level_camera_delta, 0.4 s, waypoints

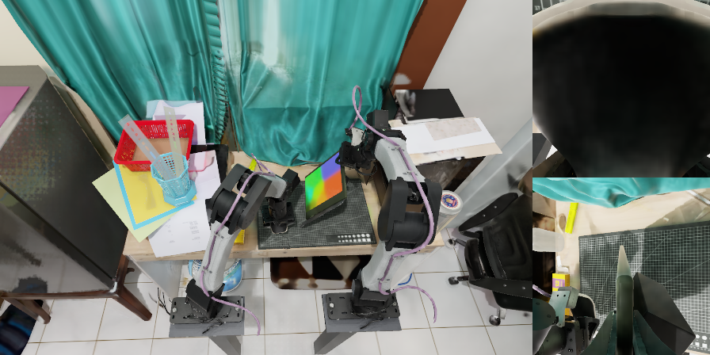R 231 805 617, -39 83 39, 91 41 2, 8. L 35 1022 498, 5 100 -4, 99 -4 13, 55. Camera 1098, -1 82 57, 100 1 0

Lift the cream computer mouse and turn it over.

R496504502500499503493 L491458523520524492489
